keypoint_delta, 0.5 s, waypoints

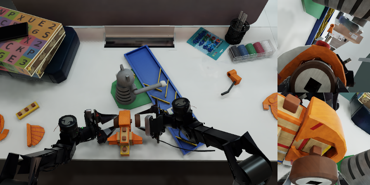R -12 858 329, -93 33 15, -4 -50 86, 51. L -113 855 323, 85 27 46, 0 -87 50, 51. Camera 938, -2 88 47, 100 2 0

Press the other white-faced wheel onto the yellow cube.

R489496489501485549507526478 L500500500500536479500464521
